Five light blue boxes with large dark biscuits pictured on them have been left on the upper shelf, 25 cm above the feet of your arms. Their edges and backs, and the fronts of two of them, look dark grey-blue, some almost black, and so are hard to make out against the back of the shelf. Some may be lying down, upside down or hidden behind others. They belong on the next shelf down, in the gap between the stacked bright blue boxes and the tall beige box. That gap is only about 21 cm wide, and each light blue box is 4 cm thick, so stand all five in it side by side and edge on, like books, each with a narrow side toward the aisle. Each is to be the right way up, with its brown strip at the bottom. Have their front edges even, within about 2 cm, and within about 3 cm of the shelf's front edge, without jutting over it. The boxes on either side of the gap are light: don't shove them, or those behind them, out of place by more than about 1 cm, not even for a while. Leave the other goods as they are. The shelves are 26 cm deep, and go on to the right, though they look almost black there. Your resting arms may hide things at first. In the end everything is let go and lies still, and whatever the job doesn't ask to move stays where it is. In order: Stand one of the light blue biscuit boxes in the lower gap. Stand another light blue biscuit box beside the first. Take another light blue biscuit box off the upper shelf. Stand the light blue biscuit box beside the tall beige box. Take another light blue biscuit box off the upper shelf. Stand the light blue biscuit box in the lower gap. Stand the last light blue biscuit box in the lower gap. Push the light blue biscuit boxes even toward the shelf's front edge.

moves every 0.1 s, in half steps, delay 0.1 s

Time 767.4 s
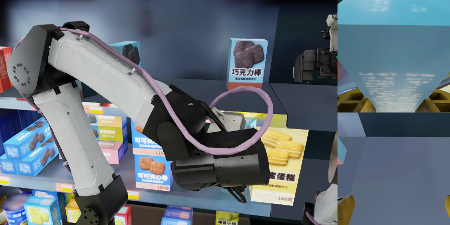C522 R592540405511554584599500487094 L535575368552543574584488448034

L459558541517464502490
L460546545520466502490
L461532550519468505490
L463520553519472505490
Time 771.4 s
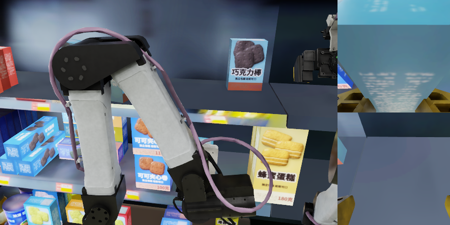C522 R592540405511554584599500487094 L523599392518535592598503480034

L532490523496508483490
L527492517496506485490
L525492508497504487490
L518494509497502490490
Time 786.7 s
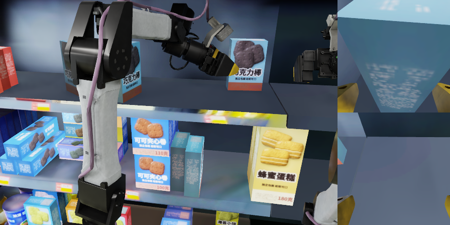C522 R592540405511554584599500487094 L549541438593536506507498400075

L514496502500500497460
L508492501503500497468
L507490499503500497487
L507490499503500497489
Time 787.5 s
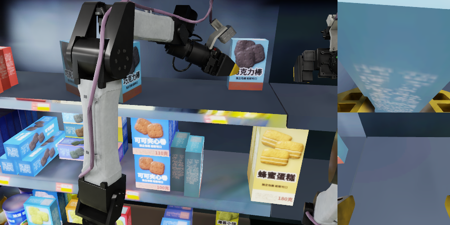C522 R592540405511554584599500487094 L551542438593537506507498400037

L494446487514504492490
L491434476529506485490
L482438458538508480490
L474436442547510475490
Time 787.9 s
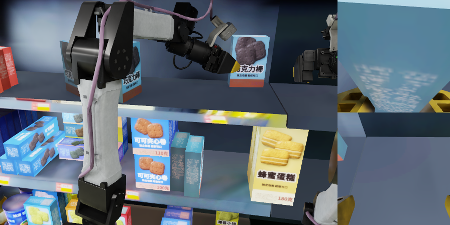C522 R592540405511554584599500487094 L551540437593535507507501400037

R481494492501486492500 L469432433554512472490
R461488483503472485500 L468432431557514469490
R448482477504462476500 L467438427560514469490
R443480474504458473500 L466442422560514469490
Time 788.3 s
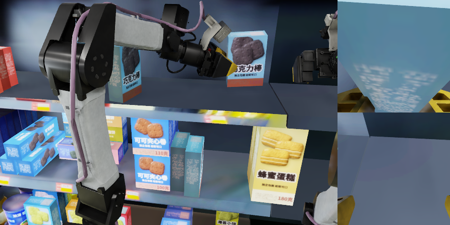C522 R590538404508552585600494494094 L546536426597523509504521402037

R436478475503454472500 L460444419560512469490
R433474474503450469500 L456442417560512469490
R430464474505448468495 L453444417562510468490
R429460472506448467495 L451448416561510471490
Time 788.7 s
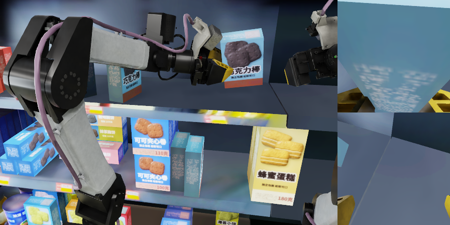C522 R583535401499550587598482512094 L541534415599510509504540408037

R429462470508448468494 L452456415560508472490
R430468467506448469500 L452460418558508474490
R433470464506448469495 L453466417556506473490
R430474464506448469500 L453470420552506476490
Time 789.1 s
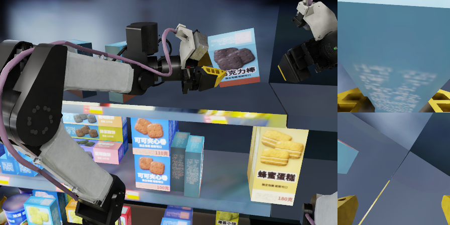C522 R573528397486546588588465533087 L534531402600496505507560421037

R433478464506448469495 L460478432542504479490
R434482463506448469500 L466486448531502485490
R440484464506448469495 L479488471520500489490
R441484465506448469500 L487490487511498494490
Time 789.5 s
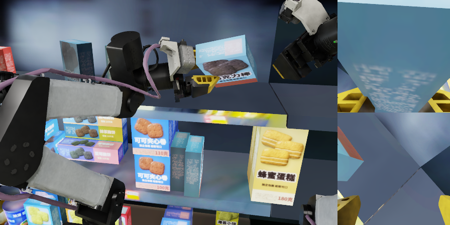C522 R564523393472545585570450550081 L529530392599486500510574434037

R444488468505448471500 L492490496505498496490
R443492471505448471500 L494492499
R446496471503448472500 L496496501
R448496470503448472500 L494496502
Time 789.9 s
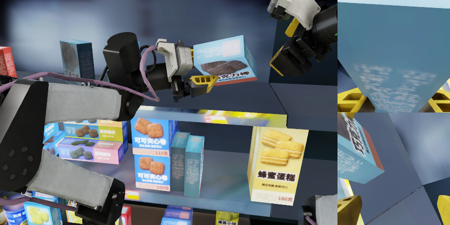C522 R557519389460547579547437562079 L528529391599484499511576436037

R452496469505450471500 L496496501
R452496466506448472500 L496498501
R454498462504450473500
R460498463506452475500
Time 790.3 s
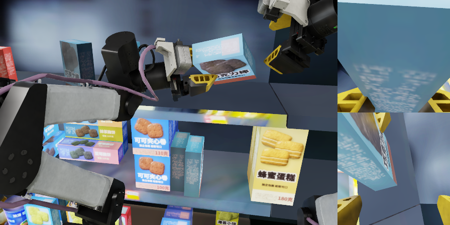C522 R550517386449550570522429567079 L527529391599484500512576437037

R468502470501462482500
R473506470500468484500
R476508470499470486500
R477506472499470486500
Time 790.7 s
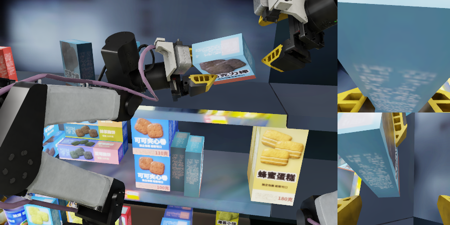C522 R545516382442553562500424566079 L527529391599484500512576437036

R481504474498474488500
R480504478498478491500
R479502481496480495500
R481496482497482497500
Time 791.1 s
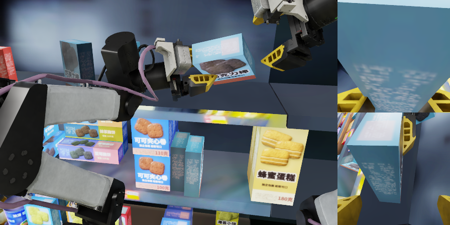C522 R543515380439555557490423563079 L527529391599484500512576436036

R488498489497488497500
R490502490494490499500
R491508489493494501500
R494506489493494501500
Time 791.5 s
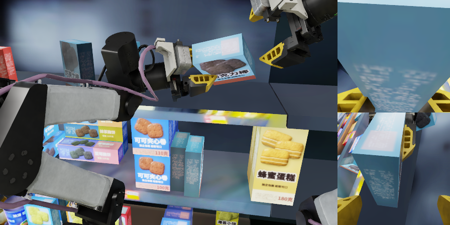C522 R542514380438555555486423562079 L527529391599484500512576436036

R494506489493494501500
R495506491493496501500
R495506494496496501500
R496504495
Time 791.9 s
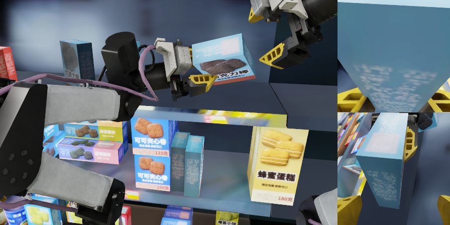C522 R541514379437556554485424563079 L527529391599484500512576436036

R496502495
R497502497
hold
hold
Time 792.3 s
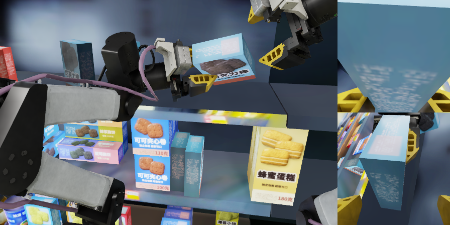C522 R541514378436557553485424563079 L527529391599484500512576436036

hold
R497500513505514506500
R493496526513526513500
R488502530514534517500
R490498536519540521500
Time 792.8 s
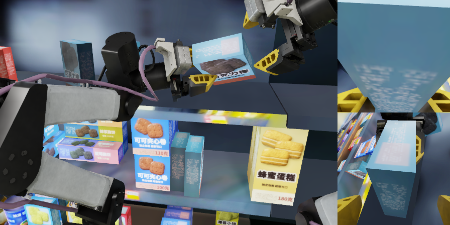C522 R538517377435556552486424563079 L527529391599484500512576436036

R492494532518536519500
R492496532515532519500
R492496532510522512500
R491502528506514508500
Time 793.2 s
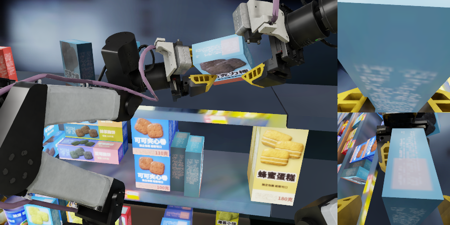C522 R534521376435550557492421561079 L527529391599484500512576436036

R496496527507512505460
R499490521507510505460
R502486519507510505465
R503498510500506503485 L500494503
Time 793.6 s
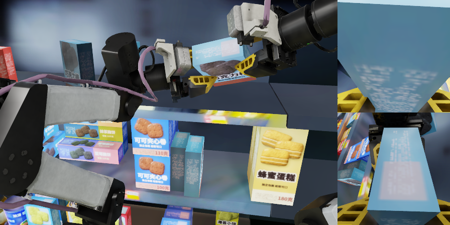C522 R533521379436548560495419559036 L527530390599485499511576436036

R503500510500506503490 L500494503
R503500510500506503492 L501496504
R502500509500506503492 L501496504
R501500507500504503492 L501496504
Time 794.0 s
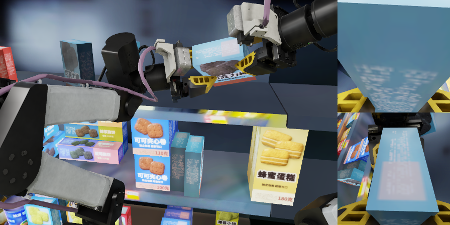C522 R533521379436548560495419559034 L527530390599485499511576436036

R501498507 L500494503502496499533
R502498506 L500492503502498499533
R501496504 L499496498502500499522
R501490502 L501498492
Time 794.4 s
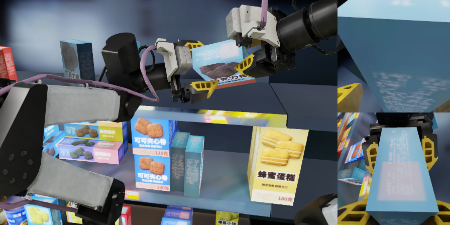C522 R533522380437549561497420560034 L527529392599484503515575436067

R497488500 L501498489504506502500
R497488500 L501500489504506502500
R497488500 L501500489503506503500
R497488500 L477500475505512503500
R499490498 L454498462508518504500
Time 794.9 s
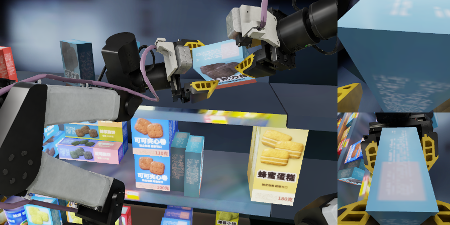C522 R533522380437548561497420560034 L527529391599484502514576436068

R500490500 L450506479504510502500
R500492500 L461522496496506501500
R496492498502498499490 L475530504485500504500
R494492499500496497490 L480532514479494506500
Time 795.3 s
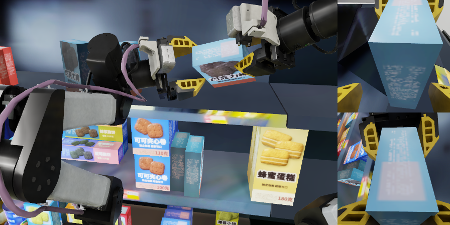C522 R533522380437547561498420560034 L520527390599483500513579440068

R497496500 L478520518475486507500
L474516526471480508500
R502508496 L469516535461472509500
R502508496 L467512539457468507500
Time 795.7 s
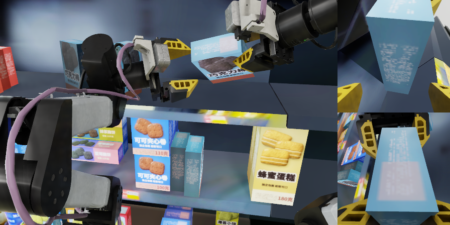C522 R532520380436547561498419559034 L516528392599486508516575436068

R502508496 L464506542453462505500
R502508496 L463498543448458503500
R502508496 L457486540450454502500
R502508496 L456482535452452500500
